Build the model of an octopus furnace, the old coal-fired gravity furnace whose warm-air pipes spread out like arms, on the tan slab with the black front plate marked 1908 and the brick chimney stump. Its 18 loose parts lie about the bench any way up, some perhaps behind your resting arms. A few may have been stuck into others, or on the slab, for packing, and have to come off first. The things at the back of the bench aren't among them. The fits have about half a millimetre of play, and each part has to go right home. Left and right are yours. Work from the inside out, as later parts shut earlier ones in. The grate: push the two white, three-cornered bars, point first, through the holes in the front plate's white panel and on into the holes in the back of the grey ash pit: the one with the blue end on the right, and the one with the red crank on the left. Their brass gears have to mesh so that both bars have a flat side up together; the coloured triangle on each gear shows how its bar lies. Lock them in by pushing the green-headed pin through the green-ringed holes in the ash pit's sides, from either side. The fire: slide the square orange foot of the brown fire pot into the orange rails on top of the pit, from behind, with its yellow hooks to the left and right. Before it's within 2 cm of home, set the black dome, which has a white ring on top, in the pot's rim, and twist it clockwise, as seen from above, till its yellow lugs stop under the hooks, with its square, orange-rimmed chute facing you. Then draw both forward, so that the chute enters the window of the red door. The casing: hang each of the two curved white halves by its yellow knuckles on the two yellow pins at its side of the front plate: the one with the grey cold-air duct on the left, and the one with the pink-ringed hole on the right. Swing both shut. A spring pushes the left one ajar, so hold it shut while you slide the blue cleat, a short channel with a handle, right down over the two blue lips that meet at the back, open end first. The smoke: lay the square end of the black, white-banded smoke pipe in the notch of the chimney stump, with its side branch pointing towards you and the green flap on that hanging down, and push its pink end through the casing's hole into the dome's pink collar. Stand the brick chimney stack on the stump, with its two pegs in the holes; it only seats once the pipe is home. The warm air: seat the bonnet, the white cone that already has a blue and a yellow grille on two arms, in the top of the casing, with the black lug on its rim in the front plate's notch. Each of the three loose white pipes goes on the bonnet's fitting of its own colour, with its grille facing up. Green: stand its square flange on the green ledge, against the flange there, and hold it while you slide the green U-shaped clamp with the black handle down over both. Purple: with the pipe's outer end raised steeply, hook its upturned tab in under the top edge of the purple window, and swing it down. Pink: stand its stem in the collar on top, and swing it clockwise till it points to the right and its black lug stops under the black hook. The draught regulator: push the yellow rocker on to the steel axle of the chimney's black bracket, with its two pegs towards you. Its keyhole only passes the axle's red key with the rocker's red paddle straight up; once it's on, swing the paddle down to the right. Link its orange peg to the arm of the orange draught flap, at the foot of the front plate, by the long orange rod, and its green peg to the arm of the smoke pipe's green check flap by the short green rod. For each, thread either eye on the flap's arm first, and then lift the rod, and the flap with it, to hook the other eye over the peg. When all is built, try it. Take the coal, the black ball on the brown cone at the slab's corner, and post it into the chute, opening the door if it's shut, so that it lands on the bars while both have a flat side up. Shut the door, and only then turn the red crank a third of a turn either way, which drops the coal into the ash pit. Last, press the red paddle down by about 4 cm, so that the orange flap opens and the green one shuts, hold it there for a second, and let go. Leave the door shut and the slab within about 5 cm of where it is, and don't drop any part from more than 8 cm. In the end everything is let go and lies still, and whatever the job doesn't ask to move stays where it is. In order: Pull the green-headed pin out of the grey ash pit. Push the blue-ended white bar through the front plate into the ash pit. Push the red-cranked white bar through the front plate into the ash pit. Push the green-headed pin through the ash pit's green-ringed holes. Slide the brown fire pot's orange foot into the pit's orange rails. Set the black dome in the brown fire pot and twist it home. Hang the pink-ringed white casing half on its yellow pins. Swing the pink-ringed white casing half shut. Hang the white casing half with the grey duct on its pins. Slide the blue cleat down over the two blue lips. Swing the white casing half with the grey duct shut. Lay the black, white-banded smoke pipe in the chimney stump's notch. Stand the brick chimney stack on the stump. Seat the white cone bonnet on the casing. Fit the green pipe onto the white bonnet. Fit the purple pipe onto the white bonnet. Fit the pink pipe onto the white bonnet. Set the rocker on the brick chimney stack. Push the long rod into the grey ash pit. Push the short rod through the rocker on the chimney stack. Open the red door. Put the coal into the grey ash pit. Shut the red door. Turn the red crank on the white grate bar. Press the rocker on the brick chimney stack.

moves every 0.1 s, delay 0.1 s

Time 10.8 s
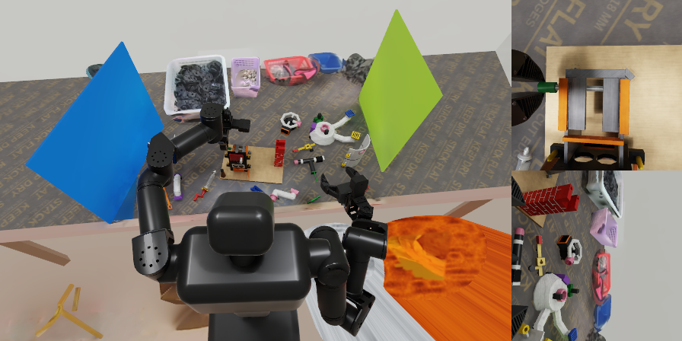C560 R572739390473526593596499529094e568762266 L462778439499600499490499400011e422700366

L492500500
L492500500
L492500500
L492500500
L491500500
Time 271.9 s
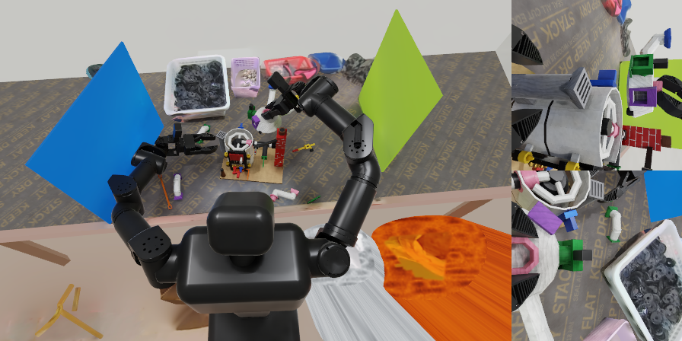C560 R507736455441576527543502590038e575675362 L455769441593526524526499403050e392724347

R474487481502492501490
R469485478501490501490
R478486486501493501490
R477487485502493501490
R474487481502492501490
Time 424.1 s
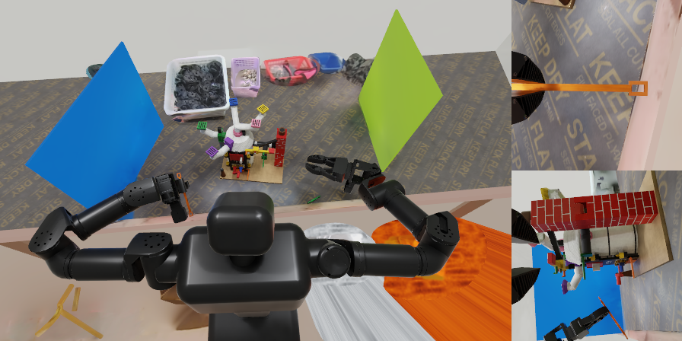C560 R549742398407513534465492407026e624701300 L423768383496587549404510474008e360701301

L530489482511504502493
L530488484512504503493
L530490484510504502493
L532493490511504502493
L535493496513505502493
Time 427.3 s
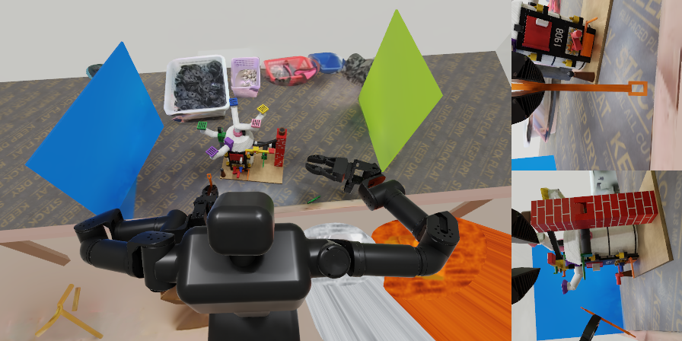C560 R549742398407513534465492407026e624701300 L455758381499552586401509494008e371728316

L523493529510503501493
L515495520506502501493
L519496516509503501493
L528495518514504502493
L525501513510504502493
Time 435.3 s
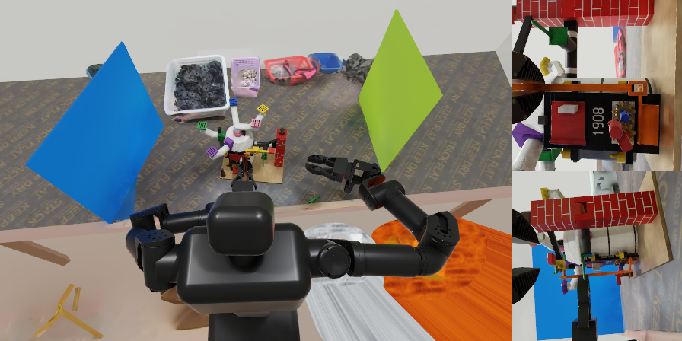C560 R549742398407513534465492407026e624701300 L490752405509502600400500509008e399750330

L500501504
L501501505
L501501506
L500500505
L500501503
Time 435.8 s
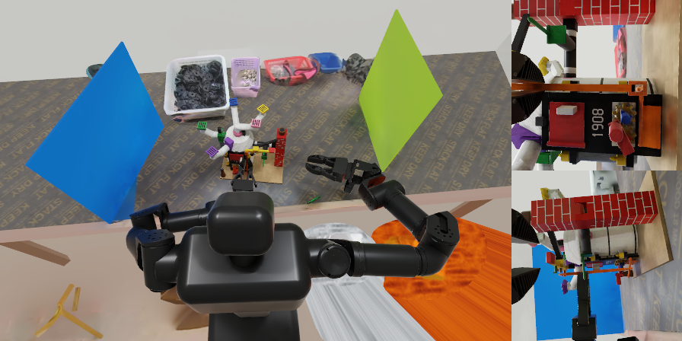C560 R549742398407513534465492407026e624701300 L490752407509502600400500509008e399750331

hold
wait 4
L500502500
L500504500
L500505500
L500506499
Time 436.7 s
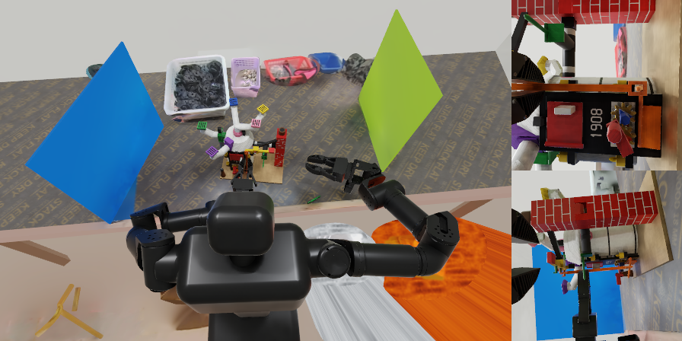C560 R549742398407513534465492407026e624701300 L490753408509502600400500509008e399750331

L500504499
L500503499
hold
hold
hold
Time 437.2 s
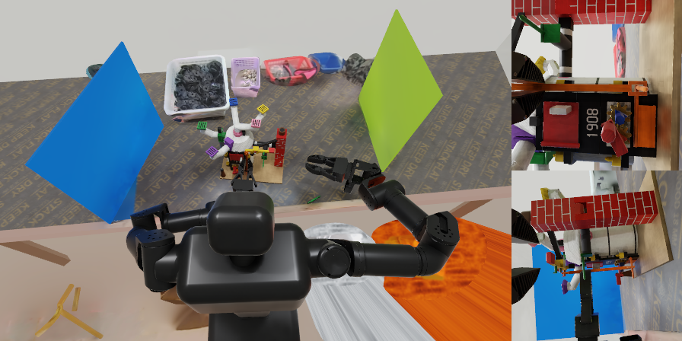C560 R549742398407513534465492407026e624701300 L490754408509502600400500509008e399750331

L500500500500500500514
L500500500500500500512
L500500500500500500510
hold
hold
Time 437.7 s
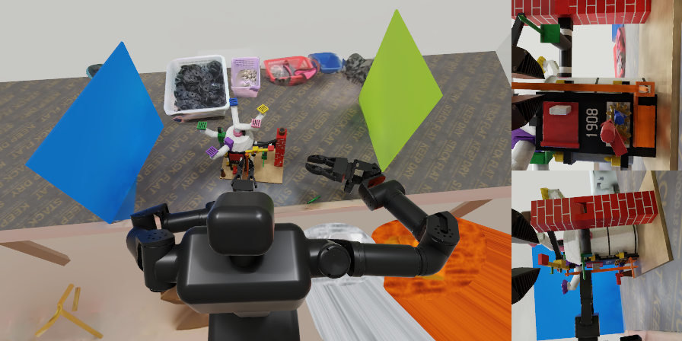C560 R549742398407513534465492407026e624701300 L490754408509502600400500509018e399750331

hold
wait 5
L500500493
L499500487
L499500484
L499500486
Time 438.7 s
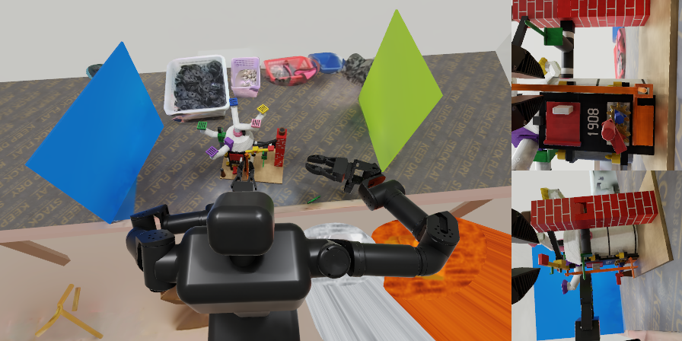C560 R549742398407513534465492407026e624701300 L490754405509502600400500509018e399750330

L499500489
L499500494
L499500494
L499499493
L499500492
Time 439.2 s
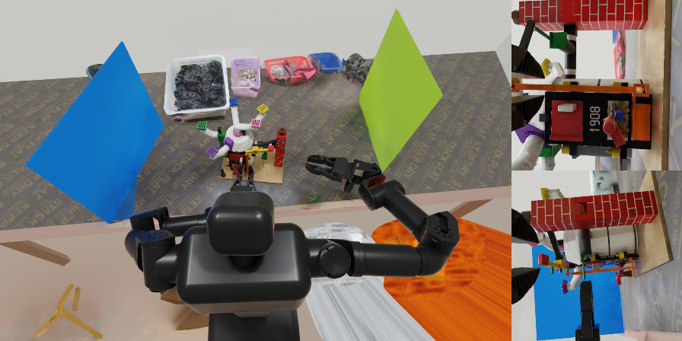C560 R549742398407513534465492407026e624701300 L489754400510502600400500510018e398751328

L499500492
L499500493
L499500496
hold
hold
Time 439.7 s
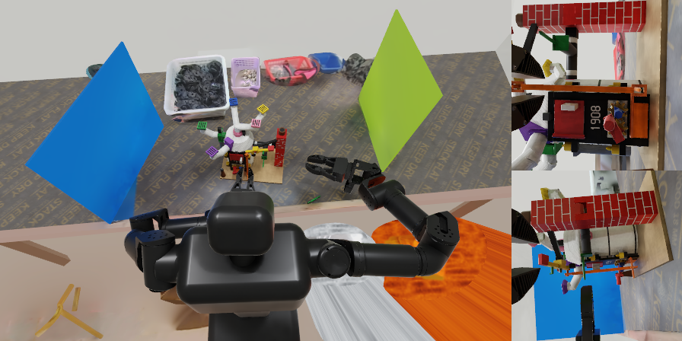C560 R549742398407513534465492407026e624701300 L489754398510502600400500510018e397751327

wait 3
R502505498493505499500 L495501500498502492513
R504509497486510498500 L491501500496503484513
R504507496485511498500 L487502501495503482510
R503504496486510498500 L488502501495503481500
R503506496486510499500 L487502501495502481500
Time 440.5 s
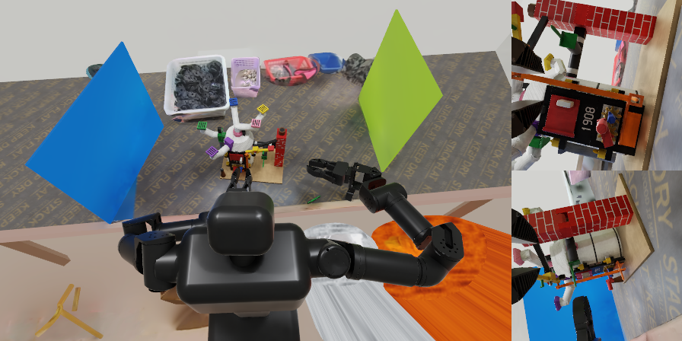C560 R551746397413524543452476416026e624703292 L486754398515506599403522514030e392750322

R503507496485510499500 L488503500495502481500
R503508495485510498500 L487503501495503482500
R503507495485510498500 L487504501495503482500
R503508495485510498500 L486502501496502482500
R504509496485510497500 L487503501496502482500
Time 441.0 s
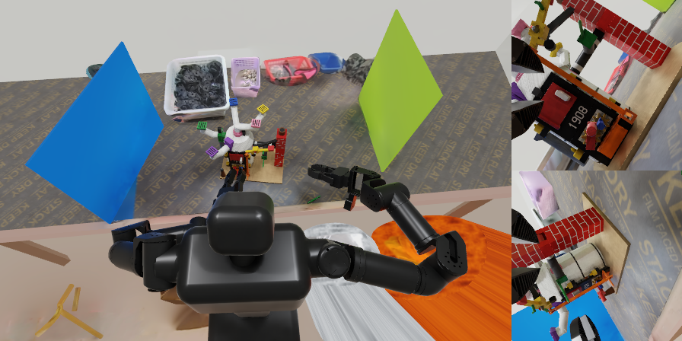C560 R553751395423539551436456437026e623704287 L480755398524509597418555515031e385748315

R504509495485510498500 L487503501495502482500
R504509495485510498500 L487503501495502481500
R504509495485510498500 L487501501496503481500
R504509496485510498500 L487502500496503482500
R505510496485510497500 L488502500495502482500e491494486
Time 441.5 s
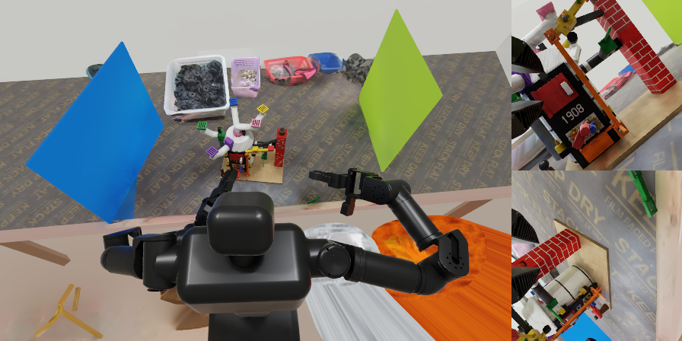C560 R556756392434556551425444465026e624703288 L474756398532508594442581512031e380745309

R505510496485510497500 L489502499495502481500e491493487
R505510496485510498500 L487500500496503481500
R505511496484511498500 L487500500496503482500
R505511496484511498500 L487499501496502482500
R504510496485510498500 L488499501496502481500
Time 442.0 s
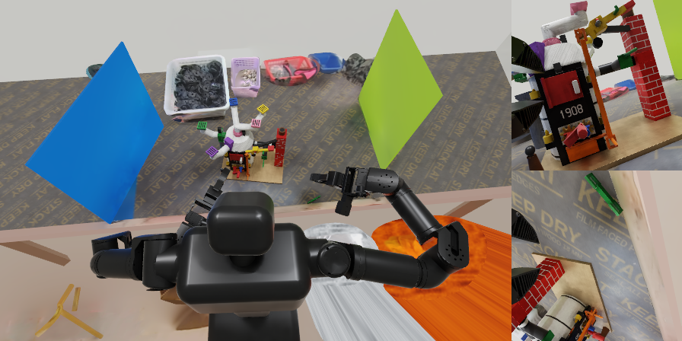C560 R558761390446572544419441498026e624700293 L469757398539505592474596506031e374740304

R505511496485510497500 L488499501496503481500
R505511496484510497500 L487498501496503482500
R505511496484511498500 L491497501498501490500
R505511496485511498500 L497497501
R505511495485511498500
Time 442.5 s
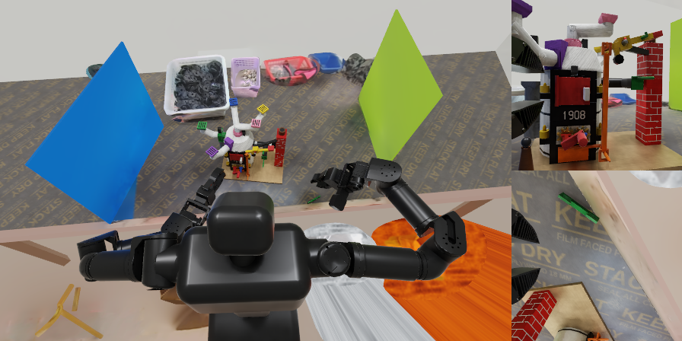C560 R561766387456584532420447530026e624698299 L464758398544501590500600499031e369733301

R504511495484510498500
R504512495484510498500
R505512496484511498500
R505512495484511498500
R505511495484511497500
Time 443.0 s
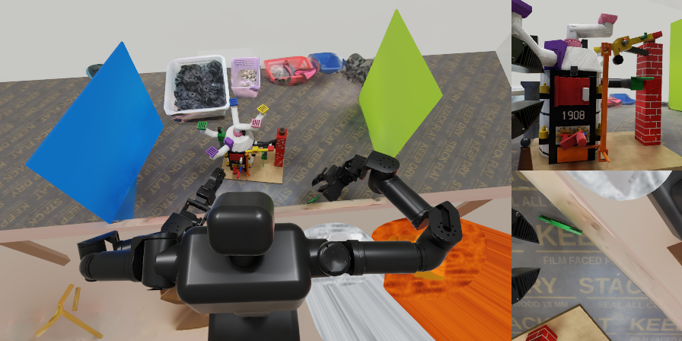C560 R563772385463592514428462559026e623697305 L464758398544501590500600499031e369733301

R505511494484510497500
R504511495484510498500
R503508497491506499500
R503507497492506499500
R503507496490507498500
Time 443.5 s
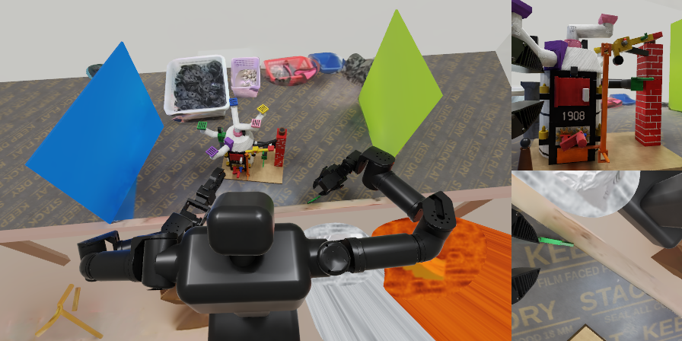C560 R565776383466594497439480576026e622696312 L464757398544501590500600499031e369733301

R503507497490506498500
R501505498495503499500
R502505498495504499500
R502505497492505499500
R502506497491506499500
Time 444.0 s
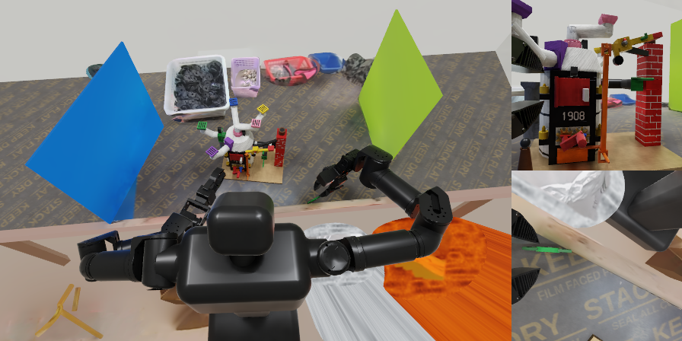C560 R566778381467594488446492584026e621695315 L464757398544501590500600499031e369733301

R502506498492505499500
R502504498495503499500
R501502499
hold
hold
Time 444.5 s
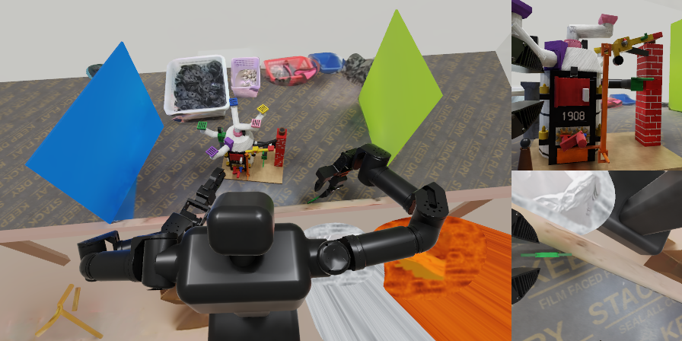C560 R567780381467593482451500587026e620695318 L464757398544501590500600499031e369733301

hold
R496510497
R494517495500499500500
R495519494
R496513496
R496511498
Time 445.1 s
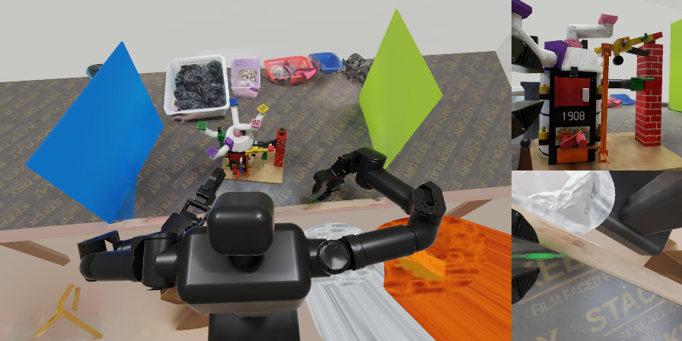C560 R565786379467593482451500587026e620696319 L464757398544501590500600499031e369733301

R497509498
R498509498
R498507499
R498506499
R499506499
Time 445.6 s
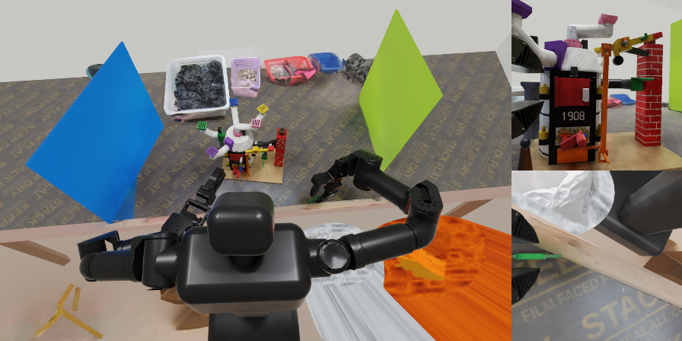C560 R563789378467593481451500587026e619697321 L464757398544501590500600499031e369733301

R499507499
R499506499
R500504500
hold
hold
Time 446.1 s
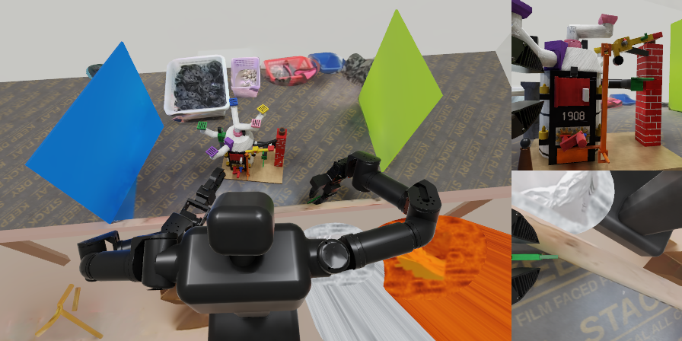C560 R563791378467593481450500587026e619697321 L464757398544501590500600499031e369733301

hold
R500500501500500499474
R500500500500500499474
R500500500500499500482
R500501500500500500495
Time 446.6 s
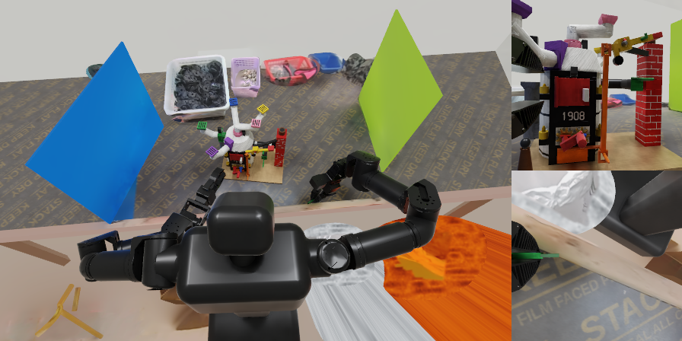C560 R563791378468593481450500587006e619697321 L464757398544501590500600499031e369733301

R500501500500500500495
R500500500500500500495
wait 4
R495481500499501503495
R490461501498502507495
R481462506499504513495
R476476507498506517495
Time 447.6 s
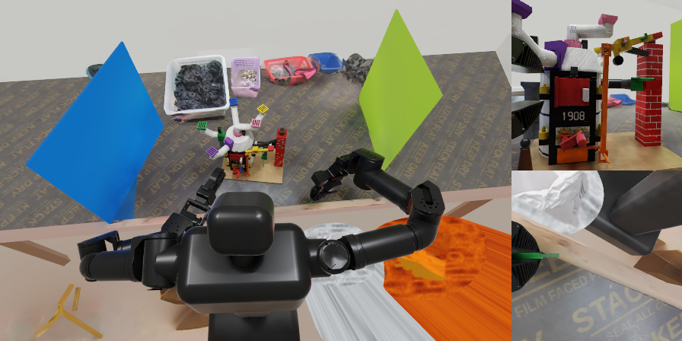C560 R558781378458589480453497588006e620696320 L464757398544501590500600499031e369733301

R477485505496507518495
R477486505496506517494
R476486505496506517494
R476485505496506517494
R476486505496506517494
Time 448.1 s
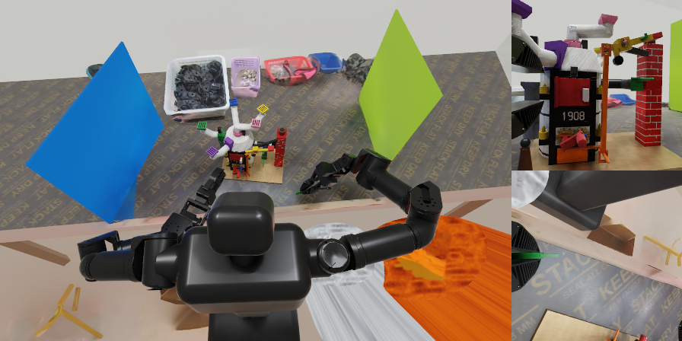C560 R547774380432571481464491593006e619698321 L464757398544501590500600499031e369733301

R476486505496506518494
R476487504496506518494
R477487504496506517494
R476486504496505517494
R476486504495505517494
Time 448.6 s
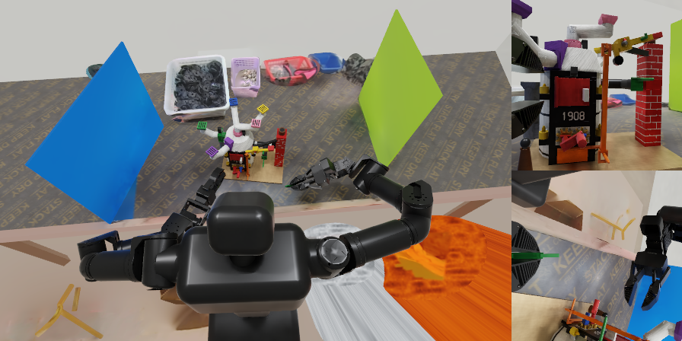C560 R533765384410541487480487597006e617702325 L464757398544501590500600499031e369733301

R476487504495506517494
R476487504496506518494
R476486504496506518494
R476486504495506517494
R476485505496506518494
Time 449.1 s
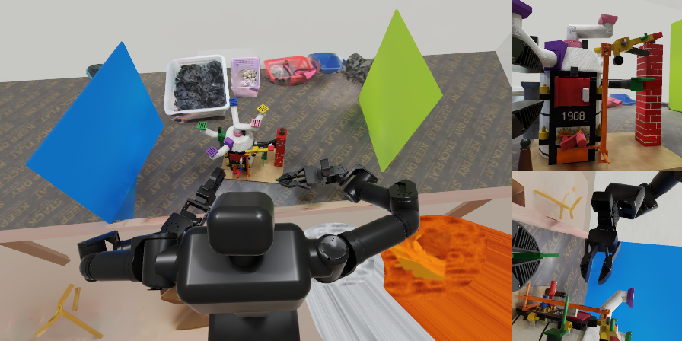C560 R522759386401513494493490599006e614708330 L464757398544501590500600499031e369733301

R476485504496506518494
R476486504495505517494
R476485504496505518494
R486490503498504511494
R489493504498503509494
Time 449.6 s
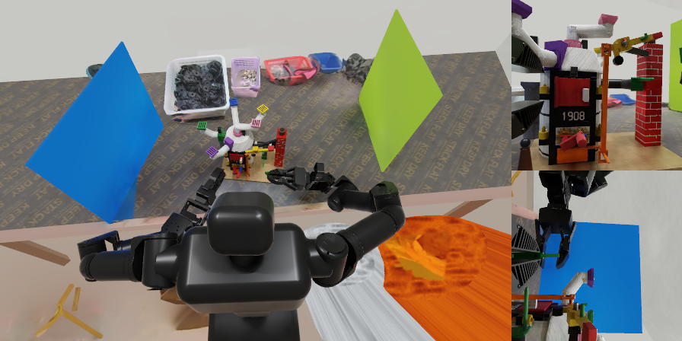C560 R510752388402482504505496600006e607718336 L464757398544501590500600499031e369733301

R488489508498504511494
R485491505497503510494
R492494504498502506494
R497495508500502503494
R500496511
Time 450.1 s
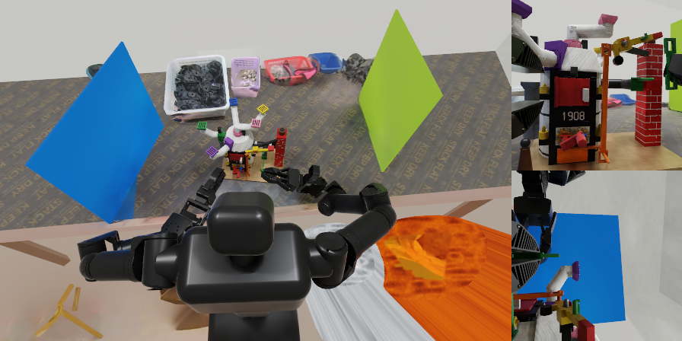C560 R505749390405469509509500600007e603724338 L464757398544501590500600499031e369733301

R500496510
R500497508
R500497508500500501494
R501497509
R500497508
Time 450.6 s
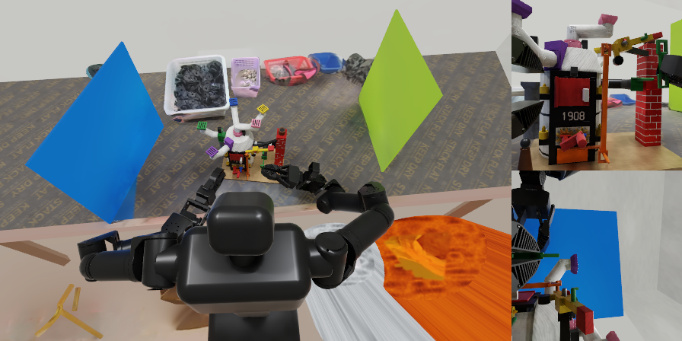C560 R505749394406469510510500599007e602724340 L464757398544501590500600499031e369733301

R500498506
R500497504
R500497503
R500497502
R500497502
R500497502
R500498502
